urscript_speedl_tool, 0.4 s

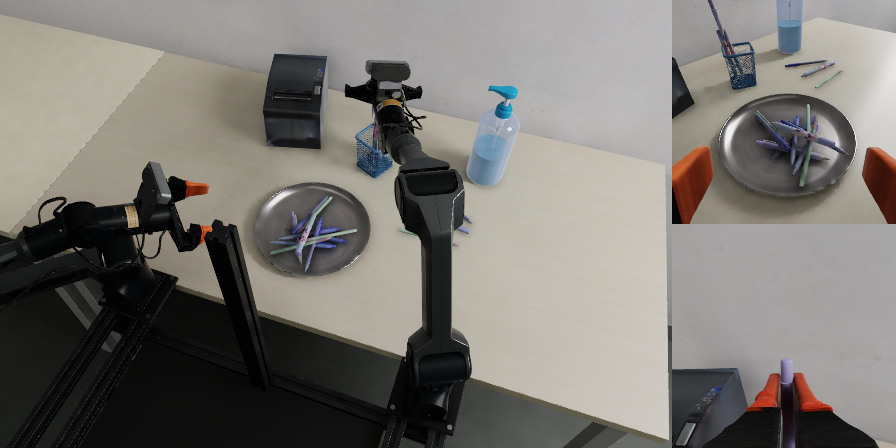R 94 780 1002, -10 5 99, 99 10 9, 9. L -239 826 654, 86 31 41, 42 3 -91, 98. Camera 1019, 0 80 60, 100 0 0

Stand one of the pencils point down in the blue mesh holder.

speedl(in_tool([-0.120, 0.006, -0.034, 0.02, -0.02, -0.02]), a=5) # right
rq_move(238) # right
speedl(in_tool([0.000, 0.000, 0.000, 0.00, 0.00, 0.00]), a=5) # left
rq_move(0) # left
